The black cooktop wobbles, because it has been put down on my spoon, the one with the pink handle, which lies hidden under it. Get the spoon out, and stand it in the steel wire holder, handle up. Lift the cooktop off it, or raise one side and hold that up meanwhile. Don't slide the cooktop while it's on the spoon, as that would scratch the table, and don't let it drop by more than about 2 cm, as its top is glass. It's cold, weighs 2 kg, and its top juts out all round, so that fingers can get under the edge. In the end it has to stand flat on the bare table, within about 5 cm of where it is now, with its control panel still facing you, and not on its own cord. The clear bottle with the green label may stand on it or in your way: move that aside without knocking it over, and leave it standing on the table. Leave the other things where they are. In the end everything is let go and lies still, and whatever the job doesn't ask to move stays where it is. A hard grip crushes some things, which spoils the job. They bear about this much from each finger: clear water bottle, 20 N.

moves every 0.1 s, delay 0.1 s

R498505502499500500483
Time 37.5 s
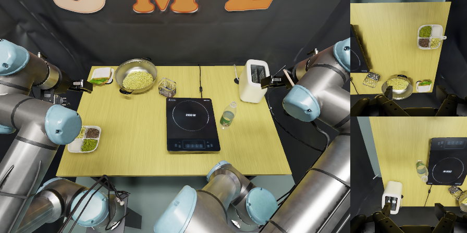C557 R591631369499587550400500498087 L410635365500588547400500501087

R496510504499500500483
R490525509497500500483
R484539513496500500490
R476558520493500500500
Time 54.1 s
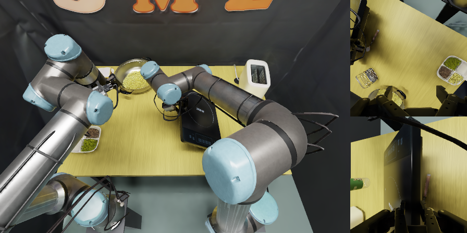C557 R511695385540591501409540497032 L434655373507597524417519447087

R545461500501499529490 L580570522474449476500
R545463500501499528490 L581570522475449476500
R542467501501499525490 L581571518476453478460
R538472501501500522490 L580573516478456479460
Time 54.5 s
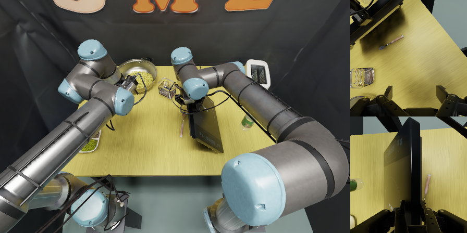C557 R522686385517599500402517496031 L453672379520597509452518414087

R530479500501500517490 L577572511481462482460
R522484500501500513490 L574570508483467484490
R514489500501500508490 L565563504486474487467
R508493500501500505490 L557556502489479489483
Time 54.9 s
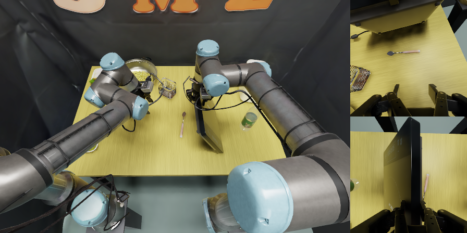C557 R530681385502600500400502496031 L472689383534594503486508401055

R504495500 L544543500492485492500
R502497500 L533533499494489494500
R501498500 L521521499496493497500
L512513499498496498500
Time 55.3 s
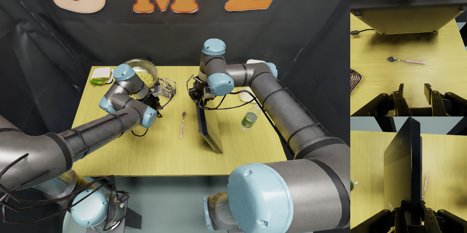C557 R532680385499600500400499496031 L483700384541591502501502400045

L506507499
L503504499
L502502499
L501502499
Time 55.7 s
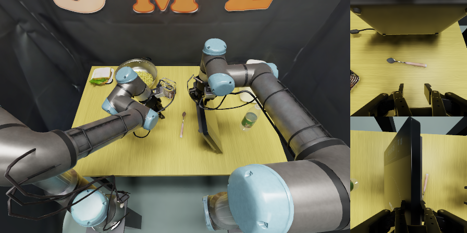C557 R532680385498600501400498496031 L485702384542591502503500400045

hold
hold
hold
hold
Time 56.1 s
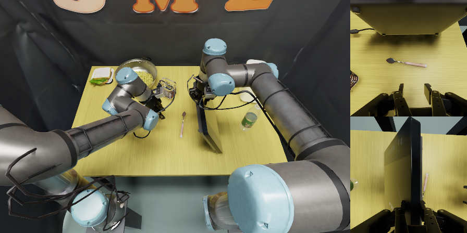C557 R532680385498600501400498496030 L486703383542591502503500400045

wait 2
R502499500 L501500500500497500500
R503498500500500502490 L502502500500494500500
R509496500499500505490 L506505499501486499500
R515494500499500507490 L510508498502479498500
R519492500499500509490 L515513496503468497500
R522491500499500511490 L519516495504459496500
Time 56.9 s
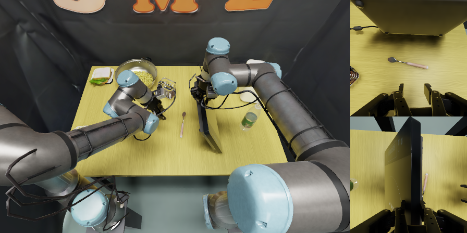C557 R533679385495600500400495496030 L487704383542590506513500401045

R519492500500500510490 L522520493505451495500
R516494500500500508490 L524522493505446494500
R511496499500500506490 L525523492506442493500
R506497499500500503490 L526523492506440493500
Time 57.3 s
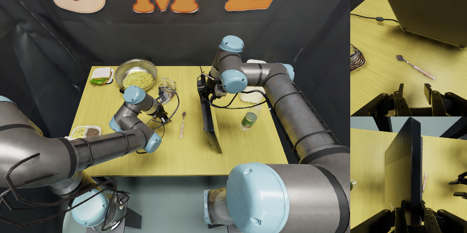C557 R538677386488599500401488496030 L492709382539589525549503413045

R503499499 L526524491506440493500
L526524491506439493500
L525523492506444493500
L524523492506449494500
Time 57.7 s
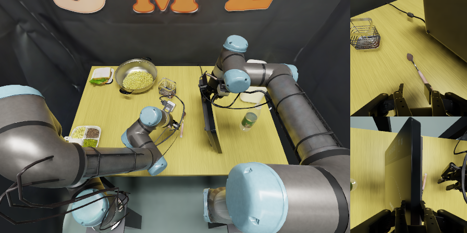C557 R539677386486599500401486496030 L498716380525586545585503448045

L525528494505461495500
L527531496504471497500
L524529498503482498500
L520526499502490499500
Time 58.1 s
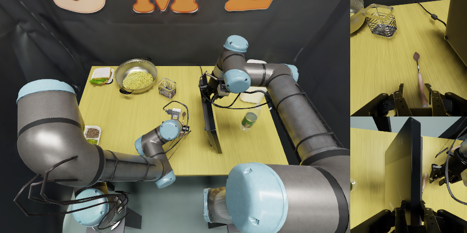C557 R539677386486599500401486496030 L504722378510583554598501481045

L514518500502495499500
L509510500
L505505501
L503502501
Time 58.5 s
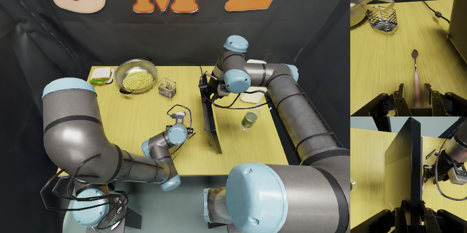C557 R539677385486599500401486496030 L508728378507582556599500487045

L502500501
hold
hold
hold
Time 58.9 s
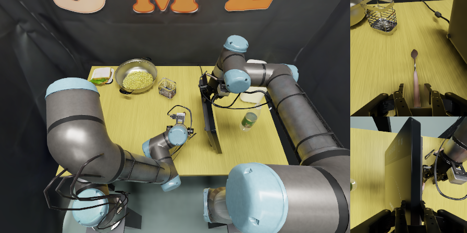C557 R539677385486599500401486496030 L508728378507582557599500488045

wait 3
L501504500500500500491
L502508500500500500491
L503514500500500500491
L505519501
L505520501
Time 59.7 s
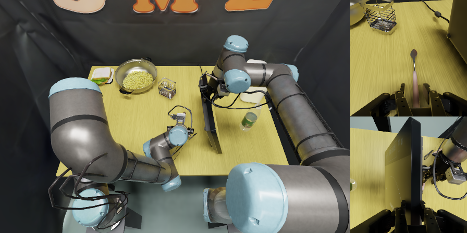C557 R539677385486599500401486496030 L509729378507582557599500488038

L505520501
L504515501500501500464
L502510500500501500464
L501506500500501500464
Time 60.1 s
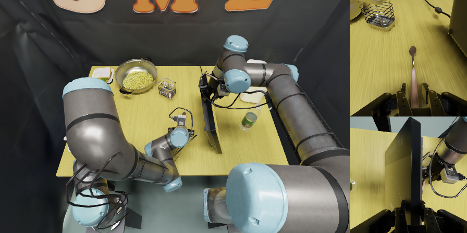C557 R539677385486599500401486496030 L510734379507582557599500488036

L501504500
L500502500500500500474
L500502500500500500489
L499502499499500501491
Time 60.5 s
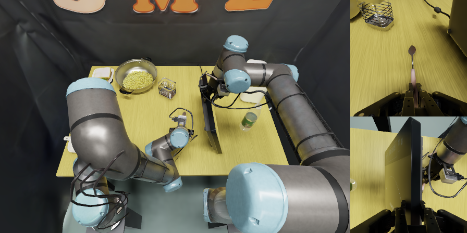C557 R539677385486599500401486496030 L511734379508582557599499487009

L499503499499500501491
L498503499499500501491
L498503499
L498503498
L498503498
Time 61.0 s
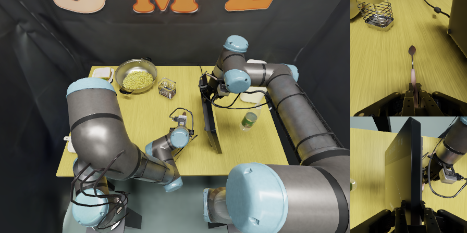C557 R539677385486599500401486496030 L511734379508582557599500487009

L498502498
L498502498
L498502499
L498502499
L498503499
L498503498
L498503498
L498503498
L498503499
L498503499499500501520
L498503499499500501520
L498503498499500501520
L498503498499500501520
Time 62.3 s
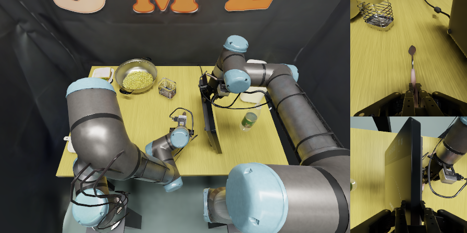C557 R539677385486599500401486496030 L511734379507582557599500487011

L498502499500500500515
hold
hold
hold
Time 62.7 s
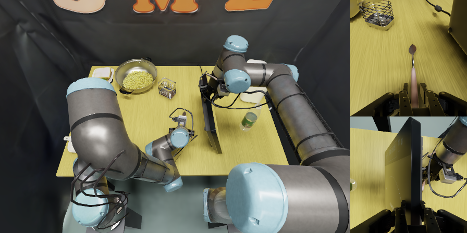C557 R539677385486599500401486496030 L510735379507582557599500487029

hold
hold
hold
hold
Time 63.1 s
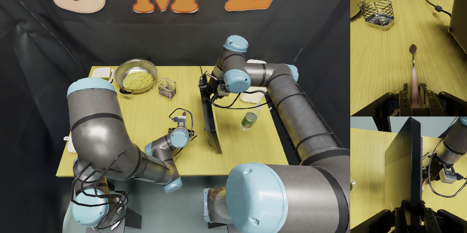C557 R539677385486599500401486496030 L510735379507582557599500487029

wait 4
L501501500
L502501500
L502502500
L503502500
L502503500
L502503500
L501503500
L501503500
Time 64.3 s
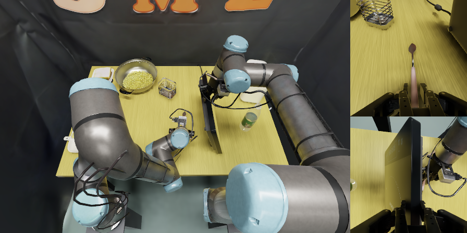C557 R539677385486599500401486496030 L511736378507582557599500487029

L501504500
L500504500
L500504500
L500504500
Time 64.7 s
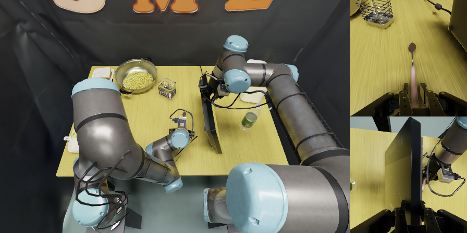C557 R539677385486599500401486496030 L511737378507582557599500487029

L500504500
L500504500
L500500500
hold
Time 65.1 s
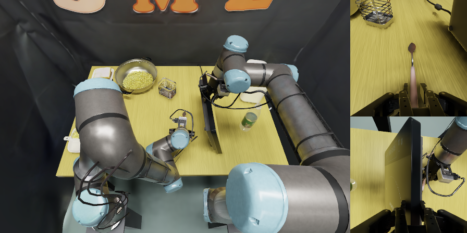C557 R539677385486599500401486496030 L511737379508582557599500487029

L500499500
L500498500
L500497500
L500496500
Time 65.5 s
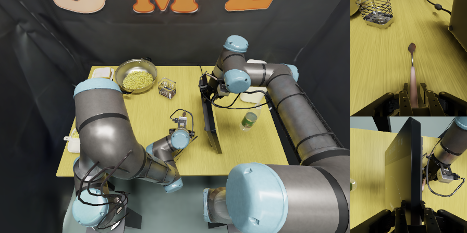C557 R539677385486599500401486496030 L511737379507582557599500487029

L500496500
L500496500
L500496500
L501497500500500499471
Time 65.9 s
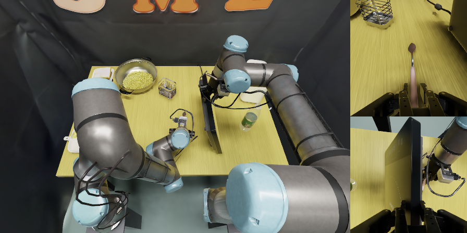C557 R539677385486599500401486496030 L511737379507582557599500487029

L501497500500500499471
L500498500500500499471
hold
L500499500500500500481
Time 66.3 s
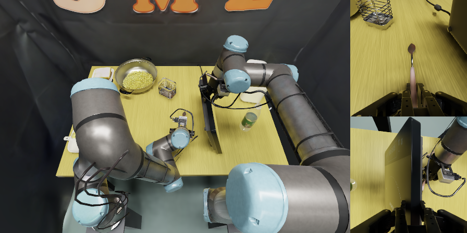C557 R539677385486599500401486496030 L511736379508582557599500487016

L499500500500500500487
L500500500500500500487
L499500500500500500487
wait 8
L499495500
L498489500
L494474502
L490461504498501501490
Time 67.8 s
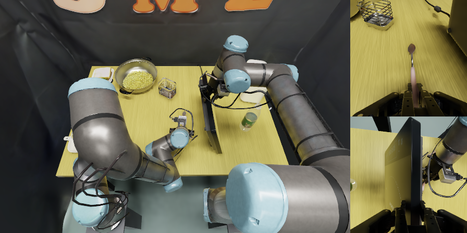C557 R539677385486599500401486496030 L511734379508582557599499487013

L485443512494502503490
L482430519490504505490
L479418528485506506490
L476409535481508508490
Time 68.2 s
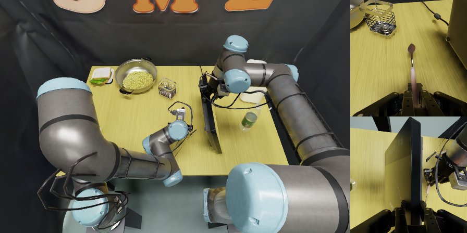C557 R539677385486599500401486496030 L508723381507584553599501486013

L473405542477509509490
L471404547474510510490
L467409555470512511490
L464414562466513513490
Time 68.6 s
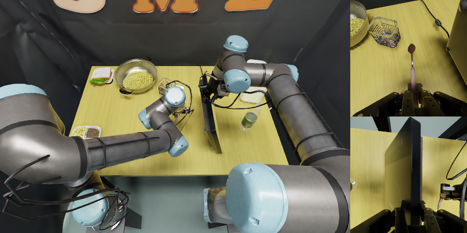C557 R539677385486599500401486496030 L502701391504593537597505478013

L460428572461516515490
L458440580456517517490
L458455582455517517490
L458466582454517516490
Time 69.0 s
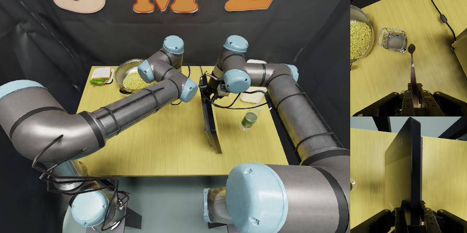C557 R539677385486599500401486496030 L494683408494600507593508464013

L462476572459515514490
L467483563464513512490
L474489547472510510490
L480493534479508507490
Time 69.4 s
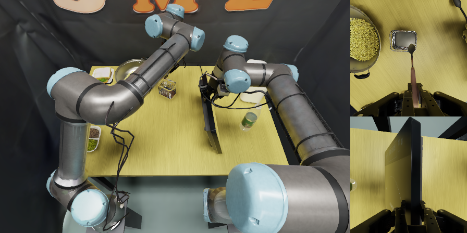C557 R539677385486599500401486496030 L485676426481595474587504450013

L486497520487505505490
L491500511492503503490
L495501506496501502490
L497502503
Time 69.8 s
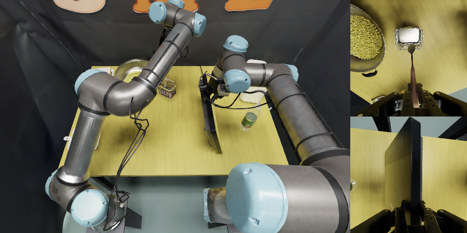C557 R539677385486599500401486496030 L481674432475589463584501446013

L499502502
hold
hold
hold
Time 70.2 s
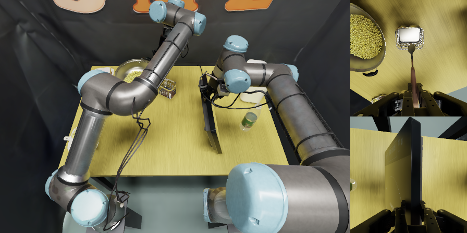C557 R539677385486599500401486496030 L481674433475589462584500445013

hold
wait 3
L500504501
L500509503
L502522508
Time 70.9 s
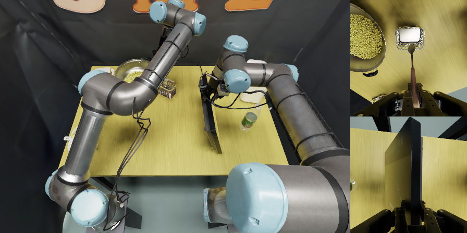C557 R539677385486599500401486496030 L481675433474589462584501446013

L504534512
L506547514
L508557515
L508559515
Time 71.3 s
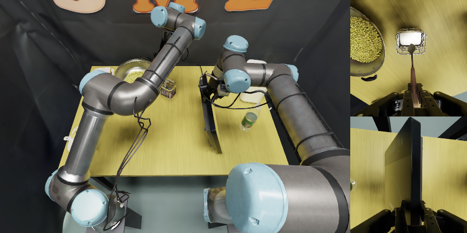C557 R539677385486599500401486496030 L482682436475589462584501446013

L508559514
L507551512
L506544510
L505535508
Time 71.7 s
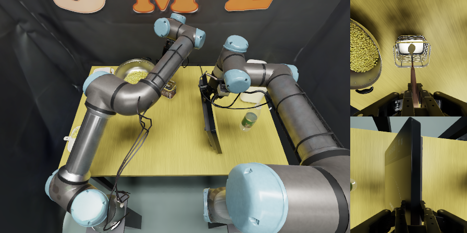C557 R539677385486599500401486496030 L483696439475589462584501446013

L504528506
L502519504
L501512502
L501507501499500500532
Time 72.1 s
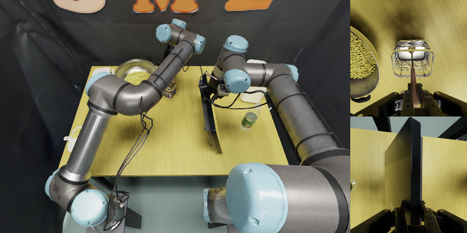C557 R539677385486599500401486496030 L484703441475589462584501446013

L500504500499500500532
L500502500500500500532
L500501500500500499532
L500500500500500499527
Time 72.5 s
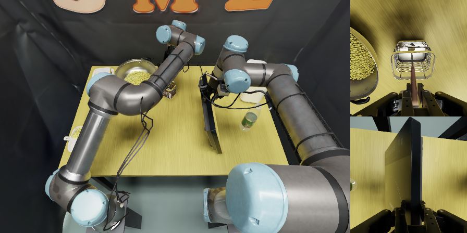C557 R539677385486599500401486496030 L484704441474589461584501446026

L500500500500500499511
hold
L500498500
L500498500
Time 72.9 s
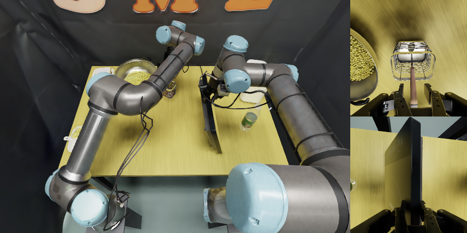C557 R539677385486599500401486496030 L484705441475589461584500446045

hold
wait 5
L500495500
L500490500
L500476500
